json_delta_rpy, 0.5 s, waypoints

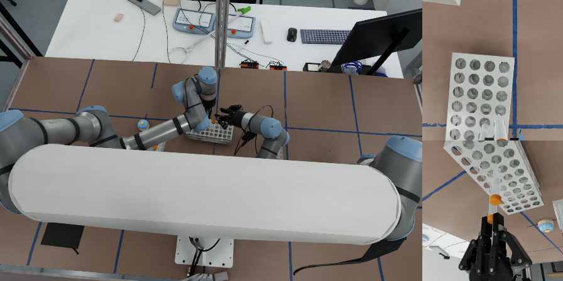R 503 -25 272, 49 68 -54, -81 58 0, 36. L 562 31 151, -3 -1 -100, 100 -2 -3, 21. Camera -151 -27 1394, 42 3 -91, 7 -100 0

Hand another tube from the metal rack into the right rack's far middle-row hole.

{"right": {"position": {"x": 0.0, "y": 0.1, "z": 0.2}, "rotation": {"roll": -0.1, "pitch": 0.1, "yaw": 0.0}}, "left": {"position": {"x": 0.5, "y": -2.6, "z": 44.0}, "rotation": {"roll": -1.4, "pitch": 0.0, "yaw": 0.3}, "grip": 0.00}}
